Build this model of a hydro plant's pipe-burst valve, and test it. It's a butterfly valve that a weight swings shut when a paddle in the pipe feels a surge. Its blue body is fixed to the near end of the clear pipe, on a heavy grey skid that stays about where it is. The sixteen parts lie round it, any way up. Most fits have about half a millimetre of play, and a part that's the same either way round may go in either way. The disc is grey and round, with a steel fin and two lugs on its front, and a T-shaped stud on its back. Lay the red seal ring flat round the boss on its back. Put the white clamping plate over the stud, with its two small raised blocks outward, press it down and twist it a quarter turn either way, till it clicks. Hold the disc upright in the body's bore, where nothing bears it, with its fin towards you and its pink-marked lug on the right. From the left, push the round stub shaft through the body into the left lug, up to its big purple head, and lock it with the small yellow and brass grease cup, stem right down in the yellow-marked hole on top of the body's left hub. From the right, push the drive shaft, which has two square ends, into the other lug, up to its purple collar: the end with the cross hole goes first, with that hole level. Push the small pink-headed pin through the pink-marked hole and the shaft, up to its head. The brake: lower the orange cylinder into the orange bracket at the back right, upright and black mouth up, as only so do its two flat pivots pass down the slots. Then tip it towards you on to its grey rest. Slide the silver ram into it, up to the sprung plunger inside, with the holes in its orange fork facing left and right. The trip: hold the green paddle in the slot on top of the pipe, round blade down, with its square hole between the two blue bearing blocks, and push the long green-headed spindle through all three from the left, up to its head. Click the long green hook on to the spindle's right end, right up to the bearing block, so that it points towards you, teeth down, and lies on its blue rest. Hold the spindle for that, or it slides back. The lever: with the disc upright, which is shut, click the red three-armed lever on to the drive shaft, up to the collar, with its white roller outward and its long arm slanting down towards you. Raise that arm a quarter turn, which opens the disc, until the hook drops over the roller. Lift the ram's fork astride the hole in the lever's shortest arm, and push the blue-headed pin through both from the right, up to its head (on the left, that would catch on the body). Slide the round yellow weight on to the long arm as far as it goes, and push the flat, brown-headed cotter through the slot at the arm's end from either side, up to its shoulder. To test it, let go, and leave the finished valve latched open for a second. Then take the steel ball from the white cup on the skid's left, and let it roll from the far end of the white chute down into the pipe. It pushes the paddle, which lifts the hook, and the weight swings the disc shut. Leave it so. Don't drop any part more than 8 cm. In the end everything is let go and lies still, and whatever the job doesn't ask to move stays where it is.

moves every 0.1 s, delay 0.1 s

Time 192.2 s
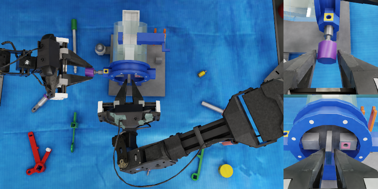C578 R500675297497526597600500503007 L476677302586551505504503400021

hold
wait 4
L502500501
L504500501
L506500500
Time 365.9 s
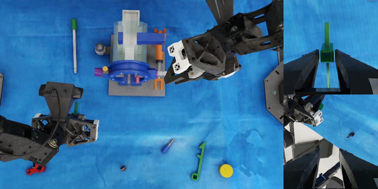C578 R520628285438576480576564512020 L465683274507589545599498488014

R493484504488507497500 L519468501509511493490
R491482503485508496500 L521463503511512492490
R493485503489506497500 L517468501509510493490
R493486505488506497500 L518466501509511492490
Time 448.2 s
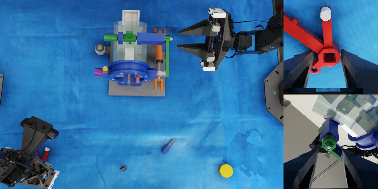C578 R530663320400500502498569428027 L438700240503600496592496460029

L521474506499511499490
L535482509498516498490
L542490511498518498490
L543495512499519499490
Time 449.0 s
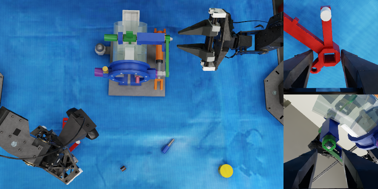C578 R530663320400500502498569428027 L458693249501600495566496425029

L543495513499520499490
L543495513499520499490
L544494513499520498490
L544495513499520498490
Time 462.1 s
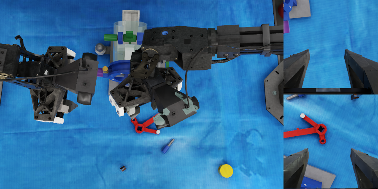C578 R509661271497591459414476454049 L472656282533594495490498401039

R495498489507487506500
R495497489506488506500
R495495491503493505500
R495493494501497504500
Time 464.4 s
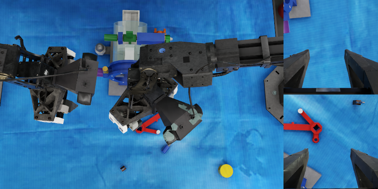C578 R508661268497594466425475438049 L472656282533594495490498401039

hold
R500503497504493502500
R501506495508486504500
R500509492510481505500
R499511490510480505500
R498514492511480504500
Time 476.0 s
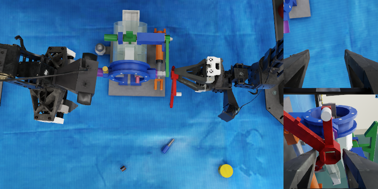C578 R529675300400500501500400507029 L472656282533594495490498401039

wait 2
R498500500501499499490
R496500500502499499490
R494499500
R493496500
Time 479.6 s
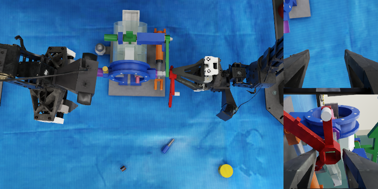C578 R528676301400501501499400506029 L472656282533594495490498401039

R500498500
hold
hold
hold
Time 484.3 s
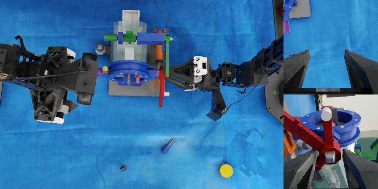C578 R521675300400501500499400505029 L472656282533594495490498401039

R495500500
R497500500
hold
hold
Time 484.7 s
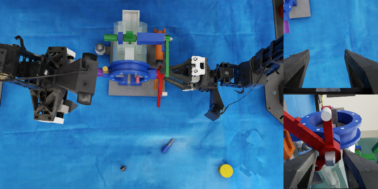C578 R520675300400501500499400505029 L472656282533594495490499401039

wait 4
R499500501492501500490
R500500501485500500490
R500500500481500500490
R500500500480500500490
R500500500480500500490
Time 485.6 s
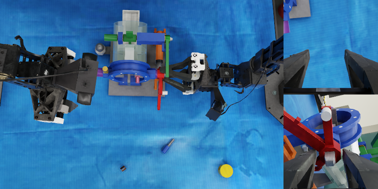C578 R520675300400501500499403524029 L472656282533594495490499401039

R501500500480500500490
R501500500480500500490
R501500500480500500490
R501500500480500500490
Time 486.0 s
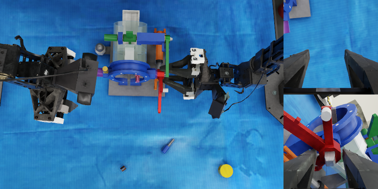C578 R520675300400500500500412548029 L472656282533594495490499401039

R501500500480500500490
R501500500480499500490
R501500500480499500490
R501500500480500500490
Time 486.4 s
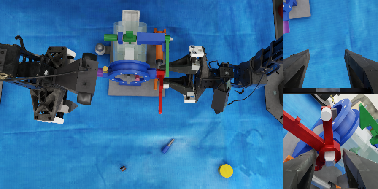C578 R520675300400500500500426567029 L472656282533594495490499401039

R501500500480500500490
R501500500480500500490
R501500500480499500490
R501500500480500500490
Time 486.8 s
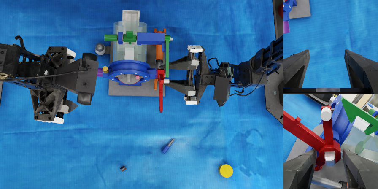C578 R520675301400500500500450586029 L472656282533594495490499401039

R501499500481500500490
R501500500483500500490
R501500500484499500490
R501500500485499500490
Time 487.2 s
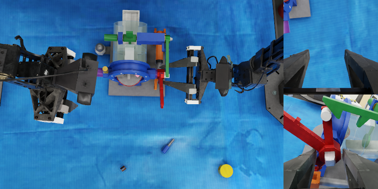C578 R520675301400500500500473596029 L472656282533594495490499401039

R501500500486500500490
R500500500487500500490
R500500500487500500490
R500500500487500500490
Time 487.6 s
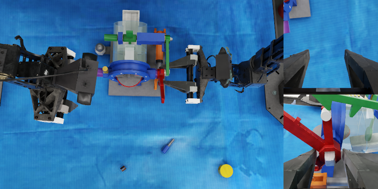C578 R520675301400500500500492600029 L472656282533594495490499401039

R501500500487500500490
R500500500487500500490
R500500500487500500490
R500500500492500500490
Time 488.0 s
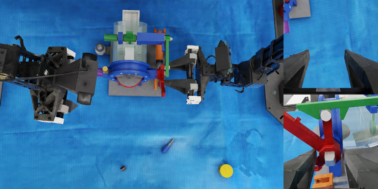C578 R520675301400500500500510599029 L472656282533594495490499401039

hold
hold
hold
hold
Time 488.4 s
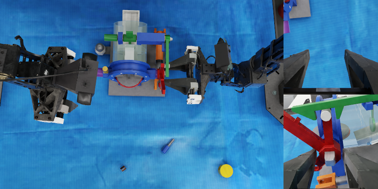C578 R520675301400500500500516599029 L472656282533594495490499401039

R500500500501499500514
R501500500501499500509
R501500501501500500506
hold
hold
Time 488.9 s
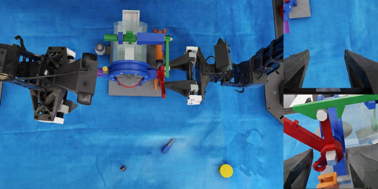C578 R520675300400500499499515599037 L472656282533594495490499401039

hold
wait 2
R506500501
R511500501
R514501500
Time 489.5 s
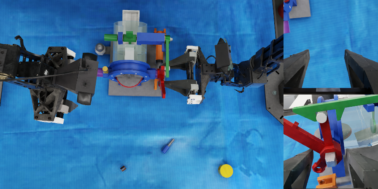C578 R520675301400499500500515599037 L472656282533594495490499401039

R511502500
R510503499
R510503498
R512503499
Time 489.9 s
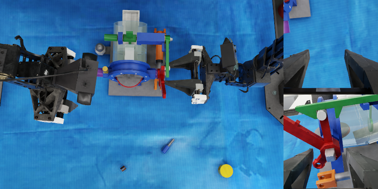C578 R523674301400498500500514599037 L472656282533594495490499401039

R512503500
R512504499
R509504499
R506503498
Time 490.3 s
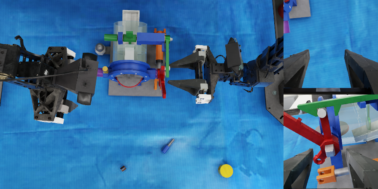C578 R526674301400498500500514599037 L472656282533594495490499401039

R505503498
R504504499
R504504498
R504503498
R503503499
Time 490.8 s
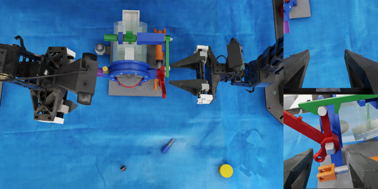C578 R526674301400498500500514599037 L472656282533594495490499401039

R501502500
R501502499
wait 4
R502494502494501495500
R505488504487502491500
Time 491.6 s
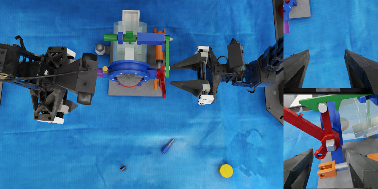C578 R527675301400499500500515599037 L472656282533594495490499401039

R507484505484504489500
R508487505483504488500
R508491503483504487500
R508495503484505486500
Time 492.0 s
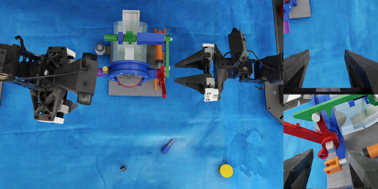C578 R530672302401516502507534594037 L472656282533594495490499401039

R508498501484505486500
R508501499485505485500
R507502497485505485500
R505501495486506485500
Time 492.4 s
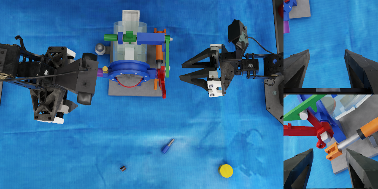C578 R534673302407535504522550584037 L472656282533594495490499401039

R501499494487506485494
R499497494488507486494
R498495495489508486500
R497494494490509486500
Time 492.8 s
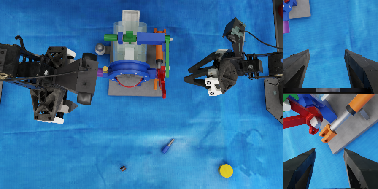C578 R538675301417555505541556571032 L472656282533594495490499401039

R496492493492508487500
R495491493492508488500
R494488492493510488500
R493486491493512488500
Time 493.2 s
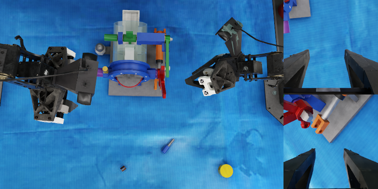C578 R539676299430571507560554559032 L472656282533594495490499401039

R493484489497512487500
R492483488497512487500
R491482486498514487500
R491482484498515487500
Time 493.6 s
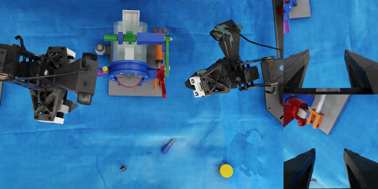C578 R540674296446583513578545543032 L472656282533594495490499401039

R490483480499516488500
R489483478499517489500
R488486473500518489500
R487489470500518490500
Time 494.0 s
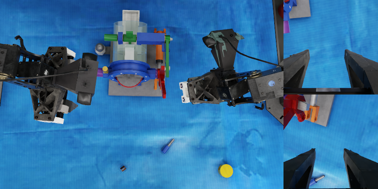C578 R539671291462590520591533526032 L472656282533594495490499401039

R486495465501519491500
R485500462501519492500
R485506460500518493500
R485510461500516495500
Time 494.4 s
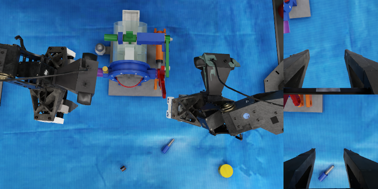C578 R536672278482594528598519499032 L472656282533594495490499401039

R487510468500513496500
R487513470500514496500
R487517470500517496500
R490510477500513497500
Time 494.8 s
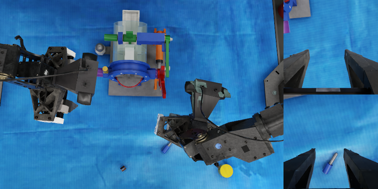C578 R533679268495595531597511480032 L472656282533594495490499401039

R488505480501513497500
R484502481502517496500
R481502476503518495500
R480501473503516494500
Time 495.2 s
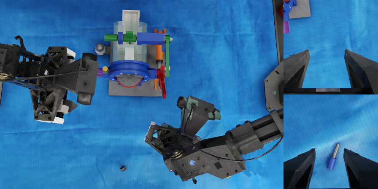C578 R530684262508594533592506462032 L472656282533594495490499401039

R482499475502513496500
R486498477501509497500
R489497481501506498500
R492497482501505499500
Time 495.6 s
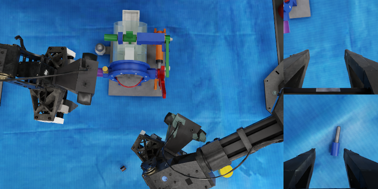C578 R525687255520592534586501448032 L472656282533594495490499401039

R492495484501504500500
R493495486
R494494487500503501500
R493493488500503501500
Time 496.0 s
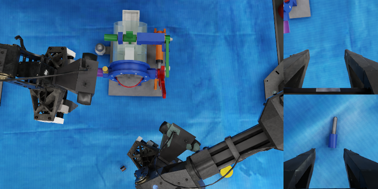C578 R524690252524591535583499445032 L472656282533594495490499401039

R494493487500503501500
R494493488500502501500
R495491491
R496489493
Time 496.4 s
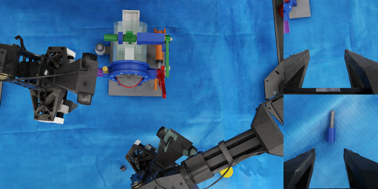C578 R523691249526590535582498443032 L472656282533594495490499401039

R496489494
R496489495
R496489494
R496489495
R497491496
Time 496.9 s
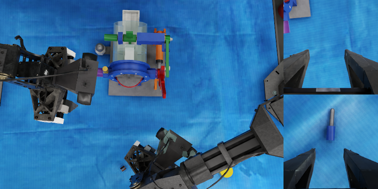C578 R523690249526590535582499442032 L472656282533594495490499401039

R498492497
R498494499
R499495500
R499496499
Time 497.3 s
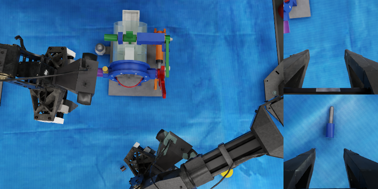C578 R523689248526590535582499442032 L472656282533594495490499401039

R499496500
R500497500
R500498500
hold
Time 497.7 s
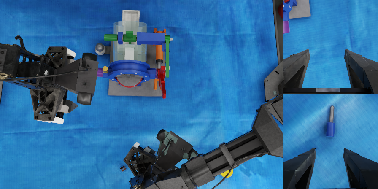C578 R522689248525590534582499442032 L472656282533594495490499401039

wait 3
R502510504500505500500
R505518506500508501500
R506520507499509500500
R506520509499506499500
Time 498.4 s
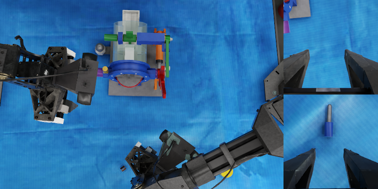C578 R523691247525591533579501438032 L472656282533594495490499401039

R505518511500504499500
R505517510
R505514509
R504513508
